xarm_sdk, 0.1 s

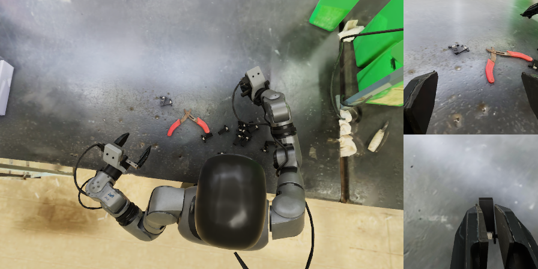R 427 -42 49, 58 47 -66, 61 -79 -2, 12. L 159 279 117, 89 -37 -28, -36 -93 8, 80. Camera 34 57 813, 24 4 -97, 13 -99 0
right.set_servo_cartesian([426.6, -42.5, 49.1, -177.9, -48.5, 36.1])
right.set_gripper_position(132)
left.set_servo_cartesian([159.2, 278.7, 116.7, 163.7, -73.3, -5.7])
left.set_gripper_position(850)

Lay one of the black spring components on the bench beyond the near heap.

right.set_servo_cartesian([442.8, -21.4, 37.7, -178.9, -48.6, 30.7])
right.set_gripper_position(0)
left.set_servo_cartesian([159.2, 278.6, 116.7, 163.7, -73.3, -5.8])
